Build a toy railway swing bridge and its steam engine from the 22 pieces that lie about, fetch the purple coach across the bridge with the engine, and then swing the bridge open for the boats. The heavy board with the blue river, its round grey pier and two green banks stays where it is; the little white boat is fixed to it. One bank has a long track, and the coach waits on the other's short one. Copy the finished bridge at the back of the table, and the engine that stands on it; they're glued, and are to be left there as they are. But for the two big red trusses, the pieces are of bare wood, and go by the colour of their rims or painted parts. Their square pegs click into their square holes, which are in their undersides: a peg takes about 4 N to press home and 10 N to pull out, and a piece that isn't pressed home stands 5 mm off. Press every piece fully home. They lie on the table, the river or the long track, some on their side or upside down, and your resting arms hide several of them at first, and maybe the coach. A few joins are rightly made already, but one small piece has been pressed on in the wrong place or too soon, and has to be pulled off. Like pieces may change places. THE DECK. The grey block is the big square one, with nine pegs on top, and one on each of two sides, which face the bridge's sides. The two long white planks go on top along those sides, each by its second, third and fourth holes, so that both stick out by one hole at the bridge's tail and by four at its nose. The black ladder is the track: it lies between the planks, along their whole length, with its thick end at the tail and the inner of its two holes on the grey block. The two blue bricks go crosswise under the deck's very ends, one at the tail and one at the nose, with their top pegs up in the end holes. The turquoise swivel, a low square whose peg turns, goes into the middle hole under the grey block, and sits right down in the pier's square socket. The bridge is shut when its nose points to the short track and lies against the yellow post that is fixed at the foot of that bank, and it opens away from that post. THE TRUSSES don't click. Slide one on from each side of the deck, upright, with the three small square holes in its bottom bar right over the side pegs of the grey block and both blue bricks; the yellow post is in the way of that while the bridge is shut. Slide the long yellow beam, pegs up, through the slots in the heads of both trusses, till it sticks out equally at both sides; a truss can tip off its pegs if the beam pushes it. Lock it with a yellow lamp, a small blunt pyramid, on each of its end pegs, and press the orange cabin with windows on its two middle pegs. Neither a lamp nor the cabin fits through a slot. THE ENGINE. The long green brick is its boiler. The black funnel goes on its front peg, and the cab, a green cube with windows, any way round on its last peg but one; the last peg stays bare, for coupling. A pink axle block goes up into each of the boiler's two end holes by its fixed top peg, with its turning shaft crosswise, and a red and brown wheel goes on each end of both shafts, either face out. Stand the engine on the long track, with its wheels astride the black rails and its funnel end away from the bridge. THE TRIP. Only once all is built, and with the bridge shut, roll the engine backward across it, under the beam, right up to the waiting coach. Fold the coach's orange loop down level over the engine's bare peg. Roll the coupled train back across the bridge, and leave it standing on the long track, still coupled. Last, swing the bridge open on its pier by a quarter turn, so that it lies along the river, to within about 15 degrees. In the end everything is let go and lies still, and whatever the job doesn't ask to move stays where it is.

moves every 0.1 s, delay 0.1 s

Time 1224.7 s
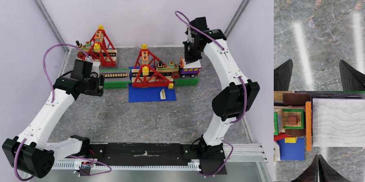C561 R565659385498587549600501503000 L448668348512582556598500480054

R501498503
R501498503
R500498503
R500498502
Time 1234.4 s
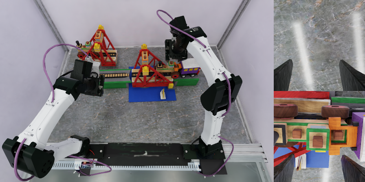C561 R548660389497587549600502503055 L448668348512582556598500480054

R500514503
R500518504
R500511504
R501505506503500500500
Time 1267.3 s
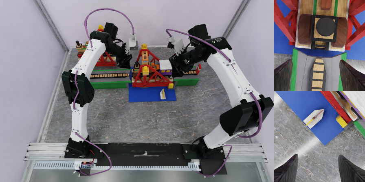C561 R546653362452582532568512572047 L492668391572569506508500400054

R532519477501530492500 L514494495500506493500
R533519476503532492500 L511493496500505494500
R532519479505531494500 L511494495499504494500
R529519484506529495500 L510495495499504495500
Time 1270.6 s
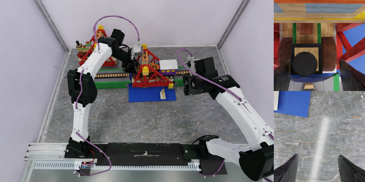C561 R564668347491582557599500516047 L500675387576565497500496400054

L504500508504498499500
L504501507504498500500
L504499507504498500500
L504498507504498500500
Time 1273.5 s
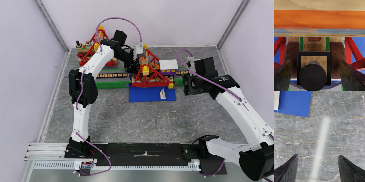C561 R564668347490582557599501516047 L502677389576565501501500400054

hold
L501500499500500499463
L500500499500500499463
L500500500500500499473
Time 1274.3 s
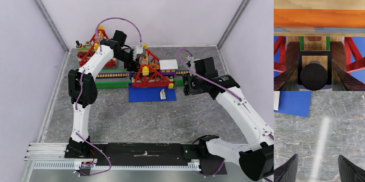C561 R564668347490582557599501516047 L502677389576565502502500400031

hold
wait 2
L494500500
L488500501499501500490
L482501501
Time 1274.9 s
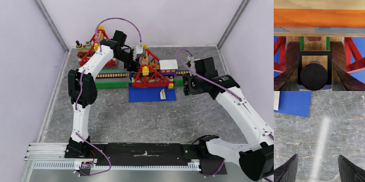C561 R564668347490582557599501516047 L502677389576565502502500400031

L477501501
L471501502
L467501502
L460502501
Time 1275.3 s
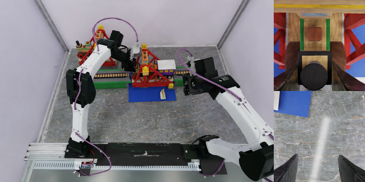C561 R564668347490582557599501516047 L497677389577564500501499400031

L456502500
L453502500
L453502499
L465502499
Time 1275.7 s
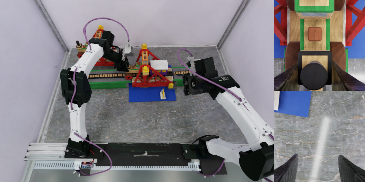C561 R564668347490582557599501516047 L487677390577564501502499400031

L468502498501501503490
L471502498
L471502498
L475501498
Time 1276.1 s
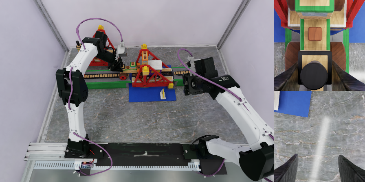C561 R564668347490582557599501516047 L479677390577564501501499400031

L476501498
L478501498
L479501497
L480501498
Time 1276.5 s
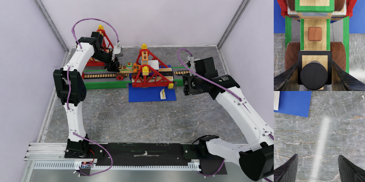C561 R564668347490582557599501516047 L474677390577564501501500400031

L480501497
L481501497
L481501497
L484501497
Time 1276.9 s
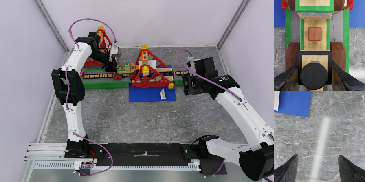C561 R564668347490582557599501516047 L471677390577564501501500400031

L487501498
L490501498
L492501498
L492501498
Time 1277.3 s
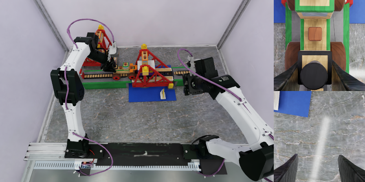C561 R564668347490582557599501516047 L469677390577564501502500400031

L492501498
L493501499
L494501499
L496501499
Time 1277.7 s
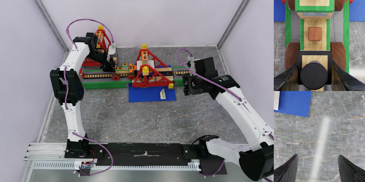C561 R564668347490582557599501516047 L468677389577564501501500400031

L498501499
hold
hold
hold
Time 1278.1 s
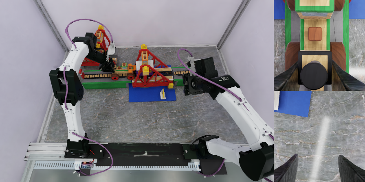C561 R564668347490582557599501516047 L467677389576565501500501400031

hold
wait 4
L501501500499500500508
L501501500500500499500
L501501500500500499524
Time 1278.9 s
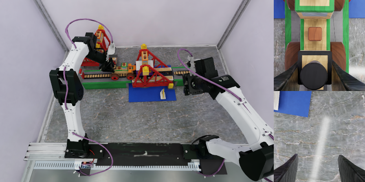C561 R564668347490582557599501516047 L467677389576565501501501400031

L501502500500500499524
L502502500500500499519
L501502500
L501502500
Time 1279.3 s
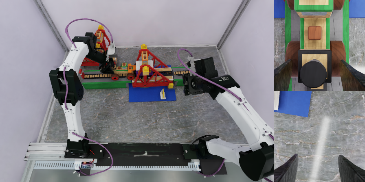C561 R564668347490582557599501516047 L467677389576565501501501400054

L501502500
L501502499
hold
hold
L494485501
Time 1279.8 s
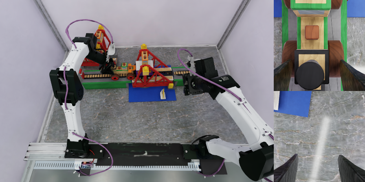C561 R564668347490582557599501516047 L467678389576565500501499400055

L487472501
L482467490
L479470477
L482488460497502499500
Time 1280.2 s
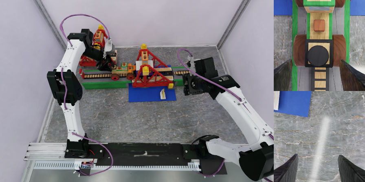C561 R564668346490582557599501516047 L463671389576565504503503400055

L487491452498503499500
L493489454499501501500
L496489460498499503500
L500490469495495509500
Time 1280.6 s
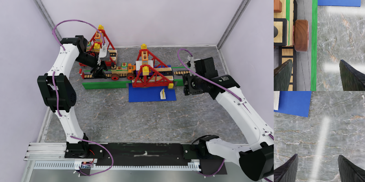C561 R564668346490582557599501516047 L459670375575566500503496400055

L501494474491490514500
L502498481488486518500
L504500484486483519500
L504499494487480520500
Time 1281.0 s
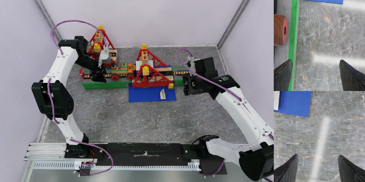C561 R564668346490582557599501516047 L460666367569572500512489401055

L504498502488478520500
L505495510491476520500
L506493515494474519500
L506498515493472518500
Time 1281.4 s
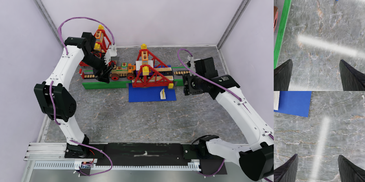C561 R564668346490582557599501516047 L463664366556583503531482407055

L506503515493471518500
L506503517495470517500
L506502518498470516500
L506500518500469515500
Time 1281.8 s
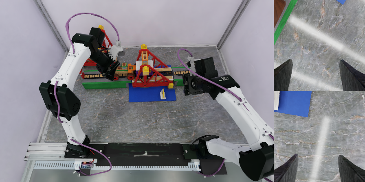C561 R564668346490582557599501516047 L466663367542590509555482419055

L507499520502469513500
L508499521505469512500
L508499522506468511500
L509499523508468509500
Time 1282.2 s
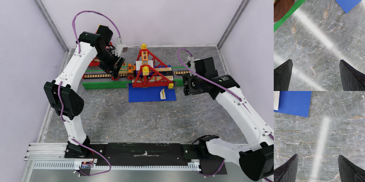C561 R564668346490582557599501516047 L469663369529594517576488437055

L509497525510468508500
L511496527511468506500
L512494530513468505500
L514490536513471503500
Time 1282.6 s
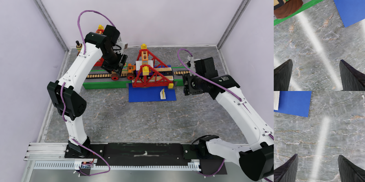C561 R564668346490582557599501516047 L472662371517595528591495460055

L514488538513474503500
L513487537512478502500
L508492528509482503500
L505499520506485504500
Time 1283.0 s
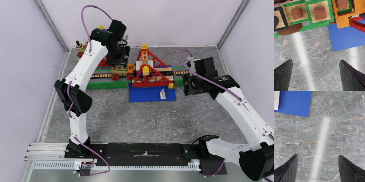C561 R564668346490582557599501516047 L478658380511591540598497480055

L503503516505487504500
L503505516505488504500
L503506515506490504500
L504505517507490504500
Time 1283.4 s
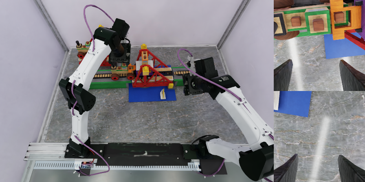C561 R564668346490582557599501516047 L479658383507590543600497491055

L505504518507491503500
L506505520508491503500
L505505519507493503500
L504503518507495503500
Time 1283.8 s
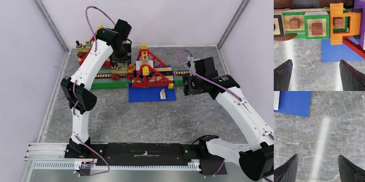C561 R564668346490582557599501516047 L480659384504590544600497498055

L502501515506496503500
L502501514506497504500
L501501514506498504500
L501501514506498504500
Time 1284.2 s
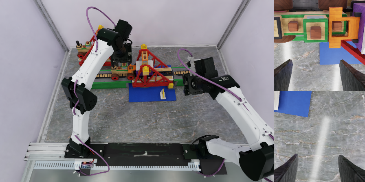C561 R564668346490582557599501516047 L481659384503589545600497500055

L502500512505499503500
L501499509504499502500
L500497506503499501500
L499497502
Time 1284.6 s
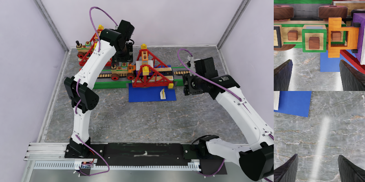C561 R564668346490582557599501516047 L481660387500587549600500501055

L499498500
hold
hold
hold
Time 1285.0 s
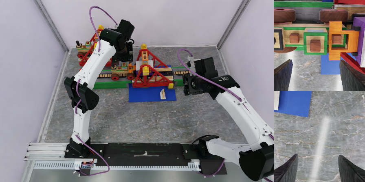C561 R564668346490582557599501516047 L481660388499587550600500502055

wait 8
L499508502
L498514504
L497517507
L499508507
L500500509504501498500
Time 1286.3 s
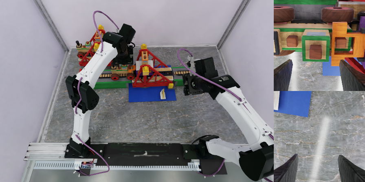C561 R564668346490582557599501516047 L481667388497589546600502502055

L499497509504500497500
L498498508504500498500
L497499506503501498500
L496499506503500498500
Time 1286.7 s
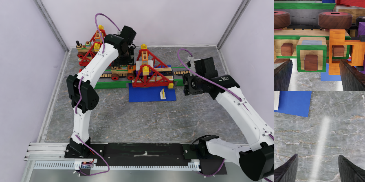C561 R564668346490582557599501516047 L482670389498588547600502502055

L496498506503500498500
L496495507503500498500
L495494506503500498500
L495493506503500499500
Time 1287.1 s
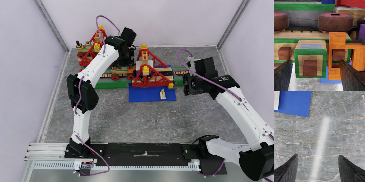C561 R564668346490582557599501516047 L482672390498588547600501502055

L495493506503500499500
L495493506
L495493505
L495494505
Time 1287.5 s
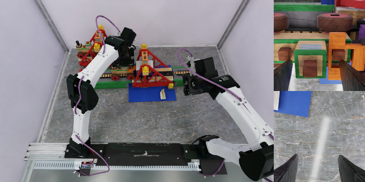C561 R564668346490582557599501516047 L482671390499588548600501502055

L495494504
L497496502
L500498499
L502499497
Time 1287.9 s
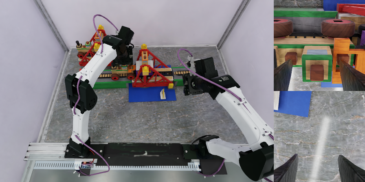C561 R564668346490582557599501516047 L480670392499587550600500502055

L501499497
L501499497
L501500497
L502501497
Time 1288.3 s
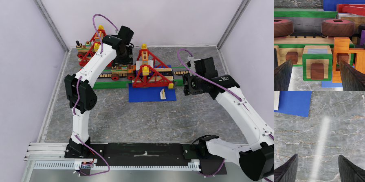C561 R564668346490582557599501516047 L480670392499586550600500502055

L501502498
L500502499
L500502499
L500502499
L500502499
L500502499
L500502499
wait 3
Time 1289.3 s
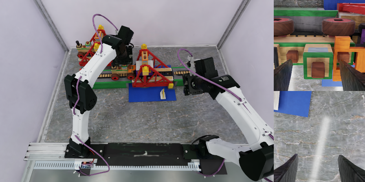C561 R564668346490582557599501516047 L480670391499587550600500502055

L500501500500500500462
L500501500500500500462
L500501501500500500473
L499501501500500500487
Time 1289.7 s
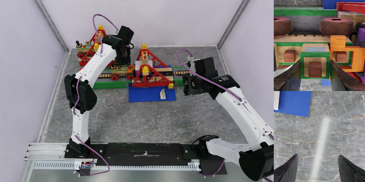C561 R564668346490582557599501516047 L480670391499587550600500502031

L499501501500500500487
L499501501500500500487
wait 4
L494501500
L488501500
L483501499
L477501500
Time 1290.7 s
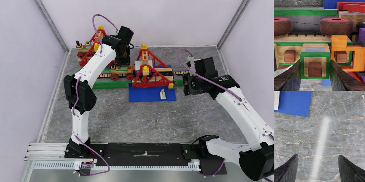C561 R564668346490582557599501516047 L480669391500586550600500501031

L471502500
L466502500
L462502499
L460502499
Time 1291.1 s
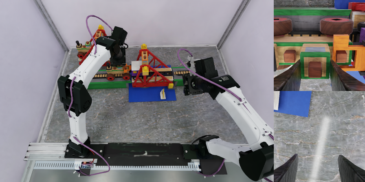C561 R564668346490582557599501516047 L473669391500586551600499502031

L459502499
L459502500
L460502500
L460502500
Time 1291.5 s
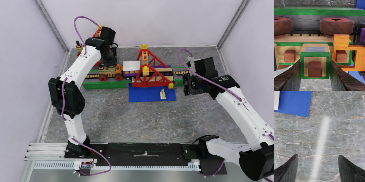C561 R564668346490582557599501516047 L461670390499586550600500503031

L464501500
L468501500
L473501500
L482501500
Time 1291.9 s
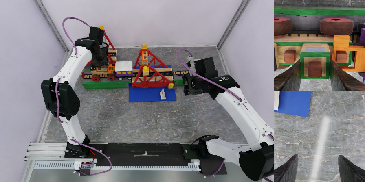C561 R564668346490582557599501516047 L450670390499587550600500503031

L485501500
L486501500
L486501500
L485501500
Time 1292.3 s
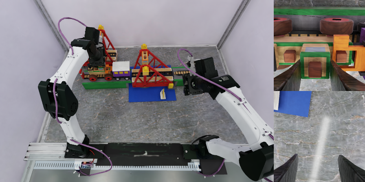C561 R564668346490582557599501516047 L447670390499587550600500502031

L485501500
L486501500
L486501500
L489501500
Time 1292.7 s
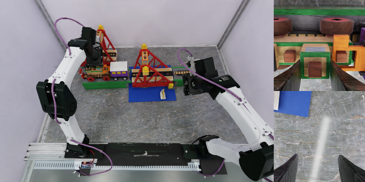C561 R564668346490582557599501516047 L443670390500587550600500502031

L492501500
L494501500
L495501500
L495501500
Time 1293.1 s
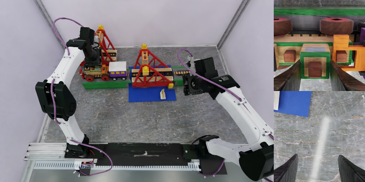C561 R564668346490582557599501516047 L442670390500587550600500501031

L496501500
hold
hold
hold
